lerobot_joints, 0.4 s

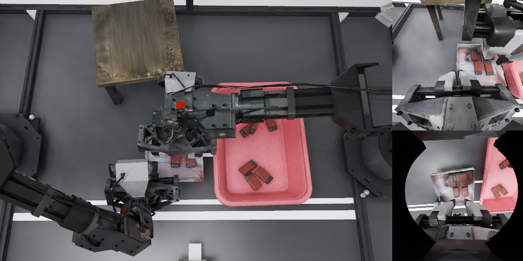R joints -2 34 -21 6 80 91, -12 31 102, -10 -2 -100, -5 -100 2, 27. L joints -27 27 15 -139 -80 40, -31 110 54, 75 4 -66, 5 -100 0, 2. Camera -172 0 795, 29 -1 -96, 0 -100 1
{"right_j1.pos": -2.2, "right_j2.pos": 34.3, "right_j3.pos": -20.9, "right_j4.pos": 5.7, "right_j5.pos": 80.0, "right_j6.pos": 90.8, "right_grip.pos": 47, "left_j1.pos": -27.2, "left_j2.pos": 27.5, "left_j3.pos": 14.7, "left_j4.pos": -139.0, "left_j5.pos": -80.2, "left_j6.pos": 40.3, "left_grip.pos": 3}

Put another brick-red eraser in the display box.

{"right_j1.pos": -3.3, "right_j2.pos": 21.7, "right_j3.pos": -2.6, "right_j4.pos": 6.5, "right_j5.pos": 75.4, "right_j6.pos": 108.7, "right_grip.pos": 63, "left_j1.pos": -27.2, "left_j2.pos": 27.5, "left_j3.pos": 14.7, "left_j4.pos": -139.0, "left_j5.pos": -80.2, "left_j6.pos": 40.3, "left_grip.pos": 0}
